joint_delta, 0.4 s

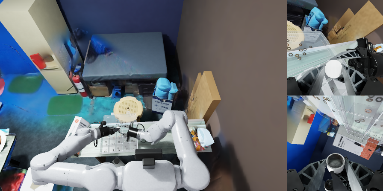R joints 1 -98 -68 -87 -111 49 41, 381 203 131, 31 94 -14, -89 23 -39, 30. L joints 156 8 -116 -105 -101 10 -28, 377 213 135, 43 -72 -54, -43 -69 58, 30. Camera -133 9 1284, 57 1 -82, -2 -100 -2

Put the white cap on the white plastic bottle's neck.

R500500500500500500500516 L500500500500500500500470
